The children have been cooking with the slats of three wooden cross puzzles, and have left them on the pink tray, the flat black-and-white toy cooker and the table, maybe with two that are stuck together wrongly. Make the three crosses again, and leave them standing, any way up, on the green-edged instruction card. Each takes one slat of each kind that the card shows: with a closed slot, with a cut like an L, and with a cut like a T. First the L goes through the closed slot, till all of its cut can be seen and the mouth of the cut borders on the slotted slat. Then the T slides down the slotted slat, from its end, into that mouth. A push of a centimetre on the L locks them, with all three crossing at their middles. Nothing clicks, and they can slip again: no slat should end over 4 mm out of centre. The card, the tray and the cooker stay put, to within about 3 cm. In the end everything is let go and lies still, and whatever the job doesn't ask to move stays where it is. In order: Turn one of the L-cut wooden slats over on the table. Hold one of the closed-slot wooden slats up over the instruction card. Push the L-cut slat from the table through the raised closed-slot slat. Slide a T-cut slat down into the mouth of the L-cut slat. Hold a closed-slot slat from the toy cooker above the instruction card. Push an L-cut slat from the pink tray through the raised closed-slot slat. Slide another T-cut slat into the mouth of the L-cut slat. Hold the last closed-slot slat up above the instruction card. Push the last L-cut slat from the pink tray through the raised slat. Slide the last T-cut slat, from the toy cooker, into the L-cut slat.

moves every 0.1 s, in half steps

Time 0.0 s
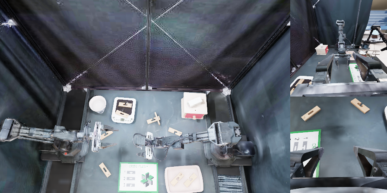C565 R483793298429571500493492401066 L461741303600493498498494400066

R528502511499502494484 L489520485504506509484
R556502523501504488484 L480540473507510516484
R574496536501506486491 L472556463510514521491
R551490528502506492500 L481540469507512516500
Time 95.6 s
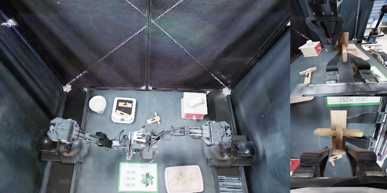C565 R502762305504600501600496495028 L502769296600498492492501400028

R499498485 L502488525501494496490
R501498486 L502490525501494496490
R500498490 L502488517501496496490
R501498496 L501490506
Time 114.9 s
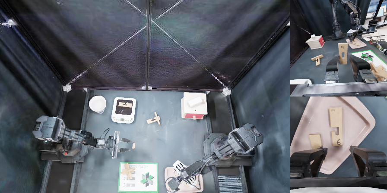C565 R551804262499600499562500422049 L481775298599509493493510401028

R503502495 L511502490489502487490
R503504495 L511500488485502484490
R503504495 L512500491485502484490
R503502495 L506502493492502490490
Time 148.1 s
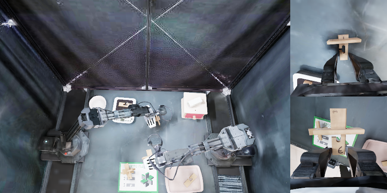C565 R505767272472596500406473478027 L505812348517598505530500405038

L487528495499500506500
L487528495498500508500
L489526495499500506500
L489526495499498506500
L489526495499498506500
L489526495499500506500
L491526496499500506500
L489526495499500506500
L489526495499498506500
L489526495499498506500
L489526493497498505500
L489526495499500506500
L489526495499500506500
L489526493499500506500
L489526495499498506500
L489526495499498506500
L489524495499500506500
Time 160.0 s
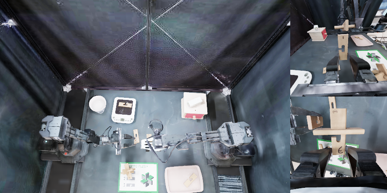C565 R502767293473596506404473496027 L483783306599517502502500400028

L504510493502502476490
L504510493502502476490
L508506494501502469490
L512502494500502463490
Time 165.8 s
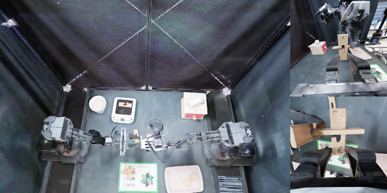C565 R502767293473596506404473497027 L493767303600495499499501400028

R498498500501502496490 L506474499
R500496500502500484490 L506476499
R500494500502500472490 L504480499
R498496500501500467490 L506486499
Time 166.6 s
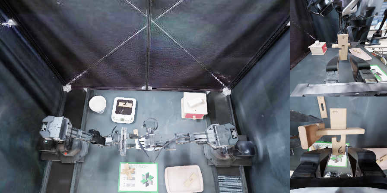C565 R502763293499600508400499497027 L493766303600494499499501400028

R499498498501500480490 L514506501
R498500500500500484490 L514506501
R499500498500498490490 L516504504
L518504504
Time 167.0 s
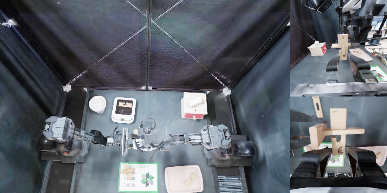C565 R502762293507599508400507497027 L495766303600493498499501400028

L519506506
L519506508
L519506508
L518506510
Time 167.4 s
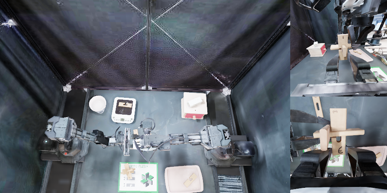C565 R502762293507599508400507497027 L498766302600493498498502400028

L520504511500496502490
L514504509
R496500501 L510502511
R494498501 L508502510
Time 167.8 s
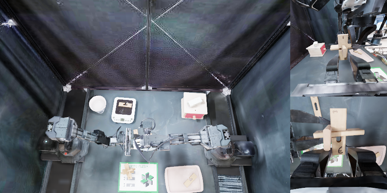C565 R503763293509599508400509497027 L499766303600493498498502400028

R494498501 L506502510
R492498498 L506502510
R492500498 L506502510
R492498498 L506502510
R494500501 L506502510
R493500484 L504502526
R495498470 L503500540
R494500466 L502500544
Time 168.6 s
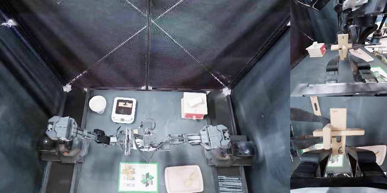C565 R503763293509599509400509498027 L499766303600494496496503400028

R495500468 L503502540498494500490
R498500473 L503502531496494499490
R498500473 L503500531496492499490
R498500473 L503500531496492499490
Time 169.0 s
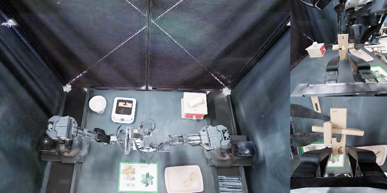C565 R502763292508599509400508499027 L499766304600494495495503400028

R498498483 L505500522498492500490
R498498491 L507500516498492500490
R497498495 L508502510498492500490
R498498501 L509502504498492500490
R497498505 L511502498498494500490
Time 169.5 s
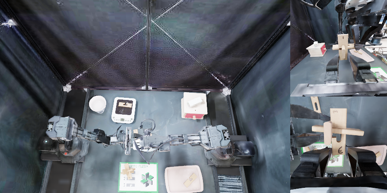C565 R503763292509599508400509498027 L500767304600494498498502400028

R497498505 L508502500
R495498505 L513500497
R495500503 L516500493
R493500504 L516502493
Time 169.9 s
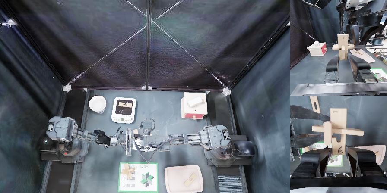C565 R503763292510599508401510497027 L500767304600494500500501400028

R493498503 L514500495
R499498506 L507502496
R501498506 L505502497
R501498504 L503502497
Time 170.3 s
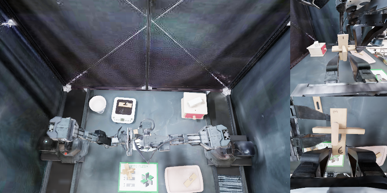C565 R502763292507599508400508496027 L501766303600493500500501400028

R501498504 L503502497
R501498504 L503502497
R501498504 L503502497
R501500504 L503502497
R501498504
R501498504
R501498506
R503498507
R503498505
R501498504
R501500504
R501498506
R501498504
R503498505
R501498504
R501498506
R501498504
R503498505
R503500505
R501498504
R501500506
R501498504 L510500502501500504490
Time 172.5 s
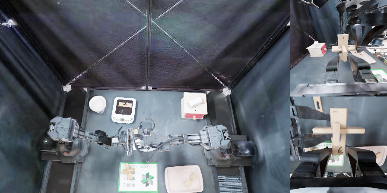C565 R502763292507599508400508496027 L502767303600493500500501400028

R501500504 L517500506502500511490
R503498507 L515498499502502509490
R501498504 L507498497
R498498510 L502498490501504502490
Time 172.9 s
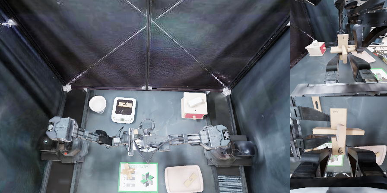C565 R502763292509599507400509496027 L503767303600498499499502400028

R497498514 L502496484
R496498516 L501494480500506500490
R496498518 L501498480
R498498518 L501496486
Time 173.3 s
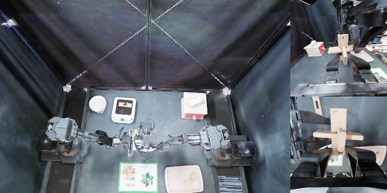C565 R502763292508599507401509495027 L503767301600499497497502400028

R498498516 L501496488
R498498518 L501496488
R496496518 L501496488
R497498512 L499496494
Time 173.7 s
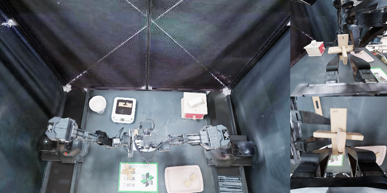C565 R502763292508599507401509495027 L503767301600499498498502400028

R498498508 L500496500
R499498506 L499496504500500498490
R498498510 L499496504
R498498510 L499496504
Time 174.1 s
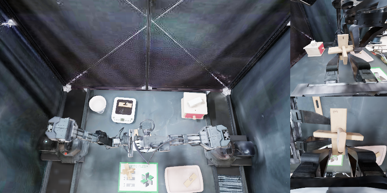C565 R502763292508599507401509495027 L503767300600498497497502400028

R498498510 L499496504
R498498510 L499496504
R498498510 L499496504
R498498510 L499496504
R498498510 L499496504
R498498510 L499496504
R498498510 L499496504
R498498510 L501496504
R498496510 L499498504
R498498510 L499498504
R498498510 L499498504
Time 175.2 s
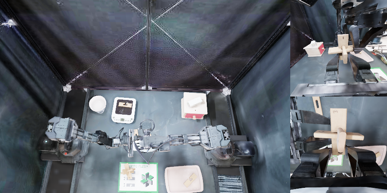C565 R502763292508599507401509495027 L503767300600498497497502400028

R498498510 L499498504
R498498510 L499498504
R498498510 L499498504
R498498508 L499498504
R498498510 L501498504
R498498510 L501498504
R498498508
R498498510 L499498504
R500498508 L499498504
R500498508 L499500506500500500514
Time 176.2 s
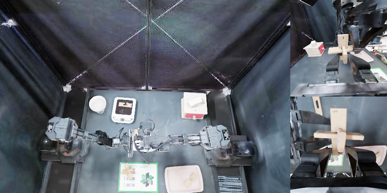C565 R502763292508599508400508495027 L503767300600498497497502400029

R500498508 L500502508500500500510
R500498508 L496502507500500500512
R501498506 L495504505500500500505
R501498506 L464506504500500500506
